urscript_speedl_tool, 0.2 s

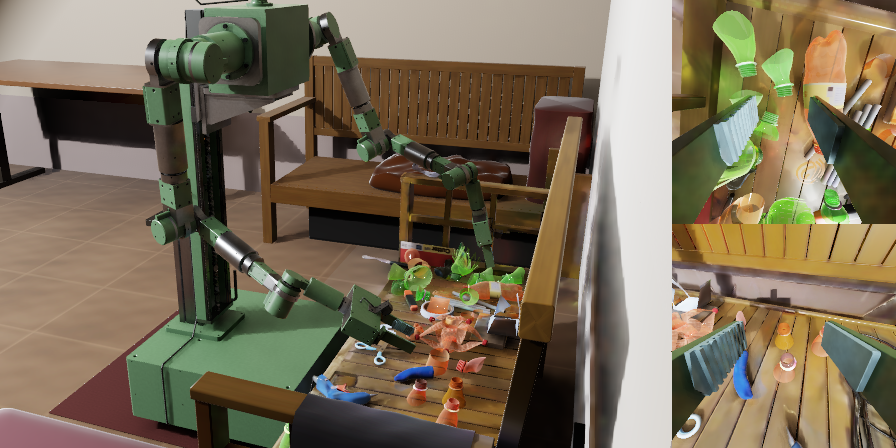R 157 756 1342, 88 48 -6, -7 1 -100, 68. L 462 814 1918, 27 96 -4, -16 0 -99, 47. Base. Camera 916, 0 34 94, 100 0 0

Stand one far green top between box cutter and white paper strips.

speedl(in_tool([0.000, 0.000, 0.000, 0.00, 0.00, 0.00]), a=5) # right
rq_move(53) # right
speedl(in_tool([-0.001, -0.005, 0.004, 0.01, -0.01, 0.00]), a=5) # left
rq_move(118) # left
set_base([0.000, 0.000, 0.00])
